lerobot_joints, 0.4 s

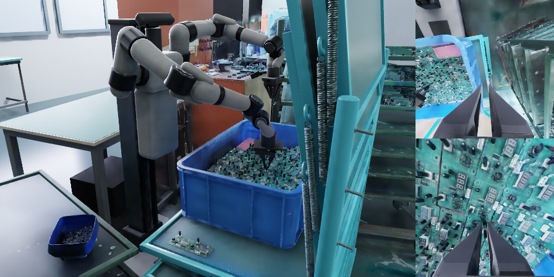R joints -68 3 -83 -75 8 35 -57, 427 113 132, -5 13 -99, 90 43 1, 10. L joints -79 89 -74 -98 -107 -74 19, 278 460 313, 1 4 -100, 6 100 4, 14. Camera 916 -975 666, -54 77 -34, 82 57 0
{"right_j1.pos": -67.7, "right_j2.pos": 3.2, "right_j3.pos": -83.2, "right_j4.pos": -75.2, "right_j5.pos": 7.6, "right_j6.pos": 34.9, "right_j7.pos": -57.2, "right_grip.pos": 11, "left_j1.pos": -78.8, "left_j2.pos": 88.7, "left_j3.pos": -74.1, "left_j4.pos": -97.6, "left_j5.pos": -106.9, "left_j6.pos": -74.0, "left_j7.pos": 18.6, "left_grip.pos": 15}

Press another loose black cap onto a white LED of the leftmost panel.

{"right_j1.pos": -67.2, "right_j2.pos": 2.9, "right_j3.pos": -83.5, "right_j4.pos": -74.8, "right_j5.pos": 7.2, "right_j6.pos": 34.7, "right_j7.pos": -56.7, "right_grip.pos": 10, "left_j1.pos": -78.8, "left_j2.pos": 88.7, "left_j3.pos": -74.1, "left_j4.pos": -97.6, "left_j5.pos": -106.9, "left_j6.pos": -74.0, "left_j7.pos": 18.6, "left_grip.pos": 15}
